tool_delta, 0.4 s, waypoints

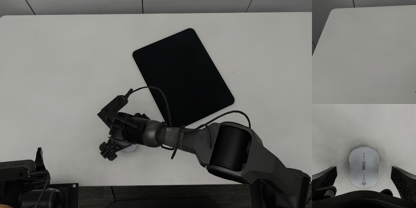R -94 903 186, -8 99 10, -73 1 -68, 100. L -313 672 98, -15 50 85, 99 11 11, 100. Camera 943, 0 95 31, 100 0 0

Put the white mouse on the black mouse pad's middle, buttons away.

R496499524500497501485
